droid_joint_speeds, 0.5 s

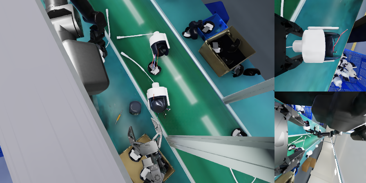R joints -17 -92 65 -113 -44 -57 45, 210 -161 442, -6 99 -12, 97 8 23, 103. L joints -6 88 -72 -101 -43 -18 -23, 55 427 57, -17 -14 -98, -62 78 -1, 80. Camera 183 -213 1206, 6 23 -97, 97 -26 0

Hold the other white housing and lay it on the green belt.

[0.00, 0.00, 0.00, 0.00, 0.00, 0.00, 0.00, 0.00, 0.00, -0.03, -0.01, 0.03, -0.01, 0.01, 0.00, 0.22]
